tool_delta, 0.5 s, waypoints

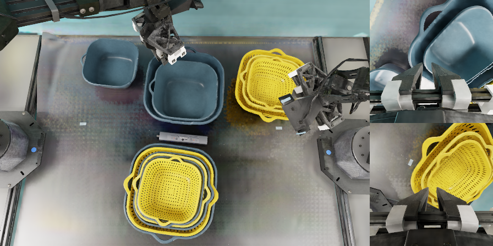R 302 610 250, -13 97 21, -51 -25 82, 14. L -40 609 369, 12 99 -12, 64 -17 -75, 16. Camera 716, 3 96 29, 100 -3 0

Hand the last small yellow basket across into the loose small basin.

R501499518500500499501 L495497527500498501501
